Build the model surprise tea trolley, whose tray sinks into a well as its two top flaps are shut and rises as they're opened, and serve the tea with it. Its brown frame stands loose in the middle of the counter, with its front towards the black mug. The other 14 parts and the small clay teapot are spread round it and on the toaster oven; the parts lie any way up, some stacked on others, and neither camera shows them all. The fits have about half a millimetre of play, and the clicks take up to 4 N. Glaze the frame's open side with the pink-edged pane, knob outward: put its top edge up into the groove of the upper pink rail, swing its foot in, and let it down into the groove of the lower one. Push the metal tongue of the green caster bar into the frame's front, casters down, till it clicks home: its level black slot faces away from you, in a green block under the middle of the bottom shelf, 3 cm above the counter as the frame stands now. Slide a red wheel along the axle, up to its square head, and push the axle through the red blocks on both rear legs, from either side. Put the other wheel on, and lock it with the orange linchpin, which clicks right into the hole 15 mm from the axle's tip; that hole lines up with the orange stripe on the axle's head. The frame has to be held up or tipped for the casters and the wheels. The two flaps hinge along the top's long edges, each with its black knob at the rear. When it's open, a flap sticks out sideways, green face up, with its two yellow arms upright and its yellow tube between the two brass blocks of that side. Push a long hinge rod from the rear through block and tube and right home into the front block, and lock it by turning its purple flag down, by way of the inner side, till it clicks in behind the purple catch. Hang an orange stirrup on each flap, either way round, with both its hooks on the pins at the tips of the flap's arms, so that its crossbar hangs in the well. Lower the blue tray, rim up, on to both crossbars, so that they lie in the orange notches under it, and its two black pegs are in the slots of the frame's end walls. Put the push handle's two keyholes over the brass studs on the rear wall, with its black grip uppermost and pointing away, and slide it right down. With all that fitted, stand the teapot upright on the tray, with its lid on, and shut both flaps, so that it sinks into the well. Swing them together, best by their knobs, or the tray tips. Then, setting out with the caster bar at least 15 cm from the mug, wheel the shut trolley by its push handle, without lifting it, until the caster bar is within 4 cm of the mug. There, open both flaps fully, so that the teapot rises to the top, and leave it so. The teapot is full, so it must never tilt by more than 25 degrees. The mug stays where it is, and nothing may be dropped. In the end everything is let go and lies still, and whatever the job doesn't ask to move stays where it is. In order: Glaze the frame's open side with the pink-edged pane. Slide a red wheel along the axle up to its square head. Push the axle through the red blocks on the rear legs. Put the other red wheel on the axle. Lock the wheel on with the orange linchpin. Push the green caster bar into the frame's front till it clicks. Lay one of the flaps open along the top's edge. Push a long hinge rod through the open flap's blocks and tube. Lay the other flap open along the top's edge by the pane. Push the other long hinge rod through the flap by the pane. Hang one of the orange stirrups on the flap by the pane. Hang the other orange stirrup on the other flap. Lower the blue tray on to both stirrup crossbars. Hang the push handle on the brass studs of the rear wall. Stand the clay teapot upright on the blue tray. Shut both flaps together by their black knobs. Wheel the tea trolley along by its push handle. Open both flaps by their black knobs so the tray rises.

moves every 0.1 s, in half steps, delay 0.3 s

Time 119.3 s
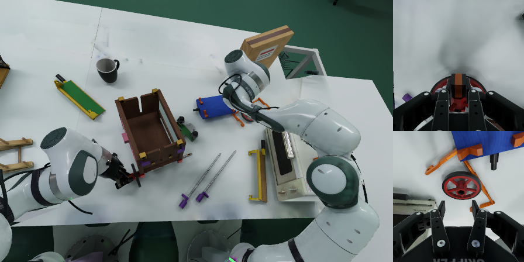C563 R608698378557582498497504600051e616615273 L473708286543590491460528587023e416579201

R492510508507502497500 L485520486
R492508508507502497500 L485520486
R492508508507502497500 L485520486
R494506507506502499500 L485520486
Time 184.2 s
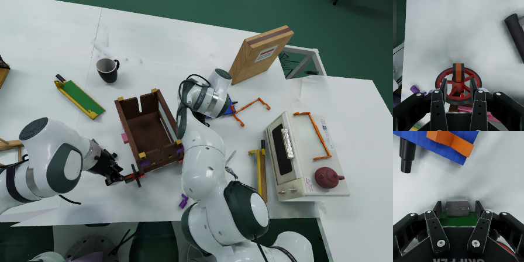C563 R534720351481597482566499425064e539626247 L468696287543590492459527587039e414580190

R500498500500500500460
R500498500500500500460
R501504496498500500460
R501500494498500500460
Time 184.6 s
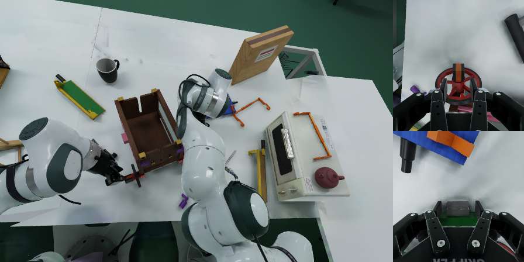C563 R534719352481597483566500425047e539626247 L468696287543590492459527587039e414580190

R501500494498500500460
R501500494498500500460
R501500494
R501500494
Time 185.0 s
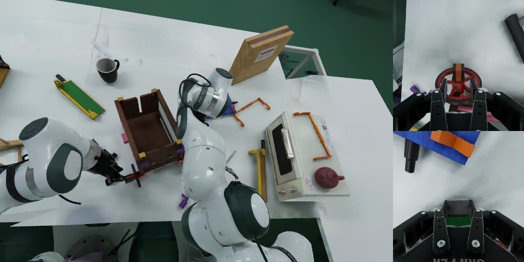C563 R534719352481597483566500425040e539625247 L468696287543590492459527587039e414580190

R501500494
R501500494
R501460494
R501420494
R501382494
R499350498
R496376499
R496412499
R498452500
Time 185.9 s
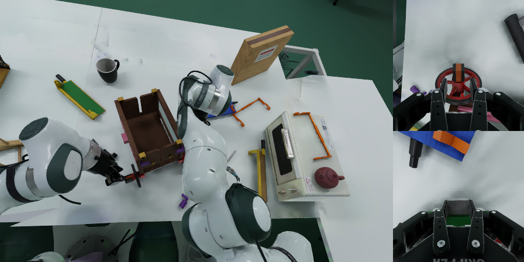C563 R535710351482597483568499426040e540623246 L468696287543590492459527587039e414580190

R500474500
R502480500
R501480502
R499480504
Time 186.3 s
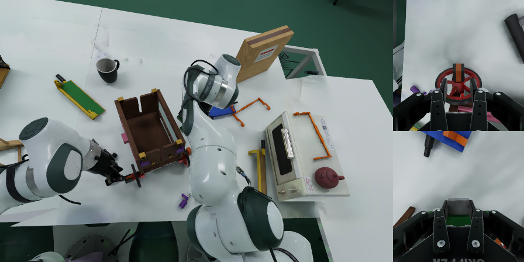C563 R534701351480596483568501426040e542619244 L468696287543590492459527587039e414580190

R499482504
R501486504
R503492503
R501496502
